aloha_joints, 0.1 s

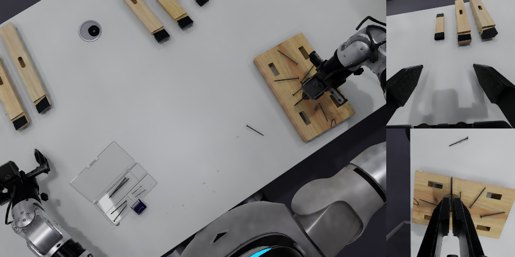R joints -21 -97 62 29 33 -43 67, 159 -330 71, -4 37 -93, 100 4 -3, 2. L joints -25 27 7 28 -5 30 -20, 415 278 32, 84 -1 -53, -8 -99 -10, 85. Camera 142 -9 773, 14 -10 -98, -58 -81 0
[-0.443, 0.478, 0.127, 0.489, -0.090, 0.516, -0.341, 1.00, -0.375, -1.688, 1.087, 0.512, 0.578, -0.757, 1.170, 0.02]

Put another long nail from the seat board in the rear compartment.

[-0.443, 0.478, 0.127, 0.489, -0.090, 0.516, -0.341, 1.00, -0.382, -1.678, 1.079, 0.521, 0.583, -0.766, 1.183, 0.00]
